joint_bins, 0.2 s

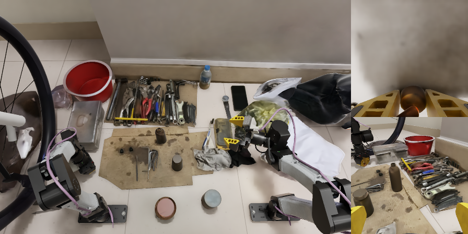R joints 9 73 27 35 -58 -10, 289 -172 211, 38 92 -10, 93 -38 0, 88. L joints 26 90 43 -43 0 -103, 206 461 12, 0 0 -100, 78 63 0, 25. Camera -104 44 994, 51 1 -86, -1 -100 -1

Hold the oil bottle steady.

133 136 132 133 128 128 238 128 124 132 120 128 128 0
